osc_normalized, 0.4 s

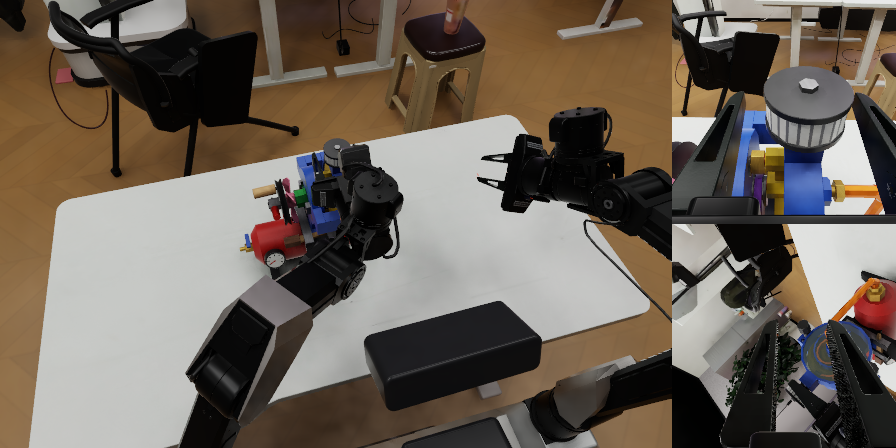R 359 -274 244, 77 26 -59, -64 35 -68, 29. L 442 -32 265, 100 0 0, 0 -100 0, 65. Camera -51 109 805, 55 -16 -82, -27 -96 0

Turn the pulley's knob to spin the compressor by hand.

[0.000, 0.000, 0.000, 0.000, 0.000, 0.000, 0.38, -0.288, 0.010, 0.009, 0.079, 0.017, -0.070, -0.38]
